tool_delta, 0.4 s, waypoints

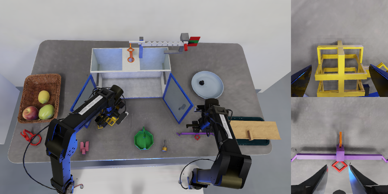R 324 928 245, 0 100 -3, 100 0 2, 31. L -137 942 319, -2 100 -2, -60 -2 -80, 85. Camera 1002, 4 91 42, 100 -5 0

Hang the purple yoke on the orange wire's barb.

R504502534500501500501 L515562446511502492501
